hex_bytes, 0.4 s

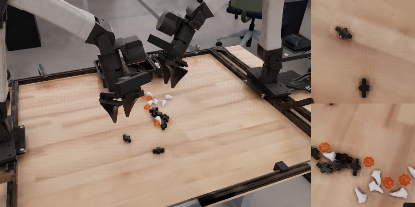R 52 517 860, -42 84 -34, -63 0 77, 33. L -104 519 674, 25 92 -30, -76 0 -64, 42. Camera 595, 0 57 82, 100 0 0

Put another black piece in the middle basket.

7937E49F38247E180588582C7EE9C180381F80D6F4
